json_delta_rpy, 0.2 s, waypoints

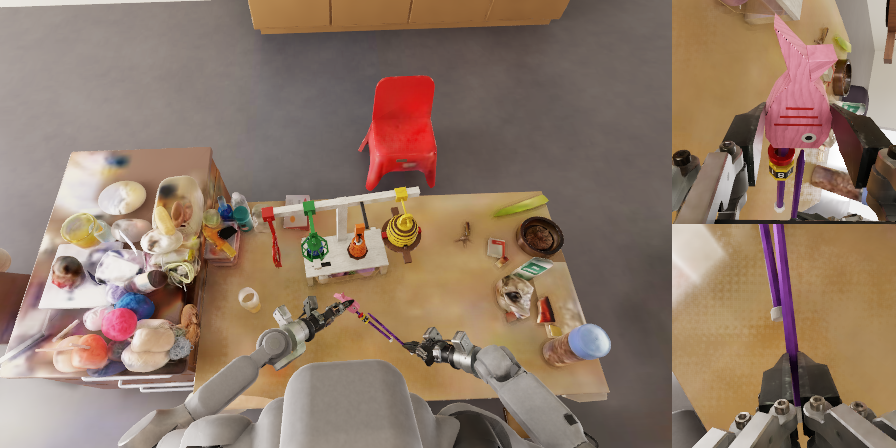R 261 -206 156, 32 66 -68, 76 -60 -24, 7. L 384 -33 209, 50 -71 -50, 19 -47 86, 42. Camera 32 10 1451, 46 -1 -89, -4 -100 -1

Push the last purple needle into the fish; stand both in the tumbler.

{"right": {"position": {"x": 4.2, "y": 7.9, "z": 4.6}, "rotation": {"roll": 0.4, "pitch": -0.5, "yaw": 0.6}, "grip": 0.00}, "left": {"position": {"x": -0.1, "y": -0.1, "z": 0.1}, "rotation": {"roll": 0.1, "pitch": 0.0, "yaw": 0.1}, "grip": 0.00}}
